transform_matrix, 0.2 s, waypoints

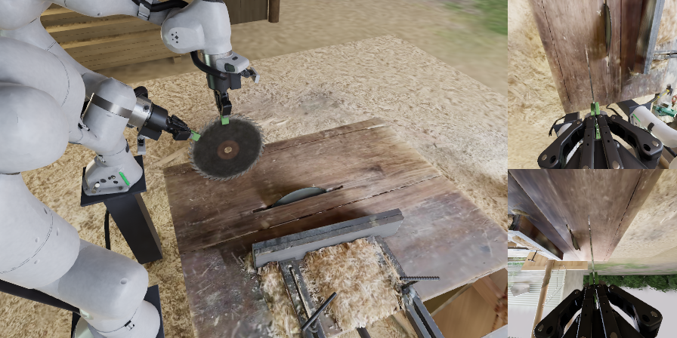R 292 118 274, 77 -8 -64, -1 99 -14, 4. L 392 122 311, 0 -15 -99, 1 -99 15, 4. Camera 228 -650 899, 22 66 -72, 95 -32 0
right matrix: -0.643 -0.008 0.766 0.292 -0.114 0.990 -0.085 0.118 -0.757 -0.142 -0.638 0.274; gripper: 0.004
left matrix: 1.000 0.009 -0.003 0.392 0.008 -0.989 -0.149 0.122 -0.004 0.149 -0.989 0.311; gripper: 0.004

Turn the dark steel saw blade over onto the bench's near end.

right matrix: -0.630 0.013 0.776 0.286 -0.055 0.997 -0.062 0.111 -0.774 -0.082 -0.627 0.271; gripper: 0.000
left matrix: 1.000 -0.012 0.017 0.385 -0.011 -0.996 -0.087 0.110 0.017 0.086 -0.996 0.310; gripper: 0.000
